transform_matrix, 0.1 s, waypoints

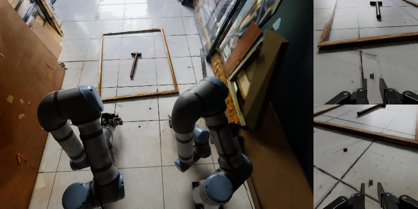R 467 -164 41, 70 40 -59, 49 -87 0, 25. L 488 210 43, 81 -9 -59, -10 -99 0, 25. Camera -112 -41 1079, 55 -2 -83, -5 -100 -1
right matrix: 0.510 0.493 0.705 0.467 0.289 -0.870 0.400 -0.164 0.810 0.000 -0.586 0.041; gripper: 0.025
left matrix: 0.584 -0.104 0.805 0.488 -0.058 -0.995 -0.086 0.210 0.810 0.003 -0.586 0.043; gripper: 0.025

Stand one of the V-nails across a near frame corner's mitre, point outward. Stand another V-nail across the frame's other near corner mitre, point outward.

right matrix: 0.516 0.493 0.701 0.491 0.289 -0.870 0.399 -0.150 0.806 -0.004 -0.591 0.019
left matrix: 0.586 -0.102 0.804 0.521 -0.062 -0.995 -0.081 0.203 0.808 -0.002 -0.589 0.019
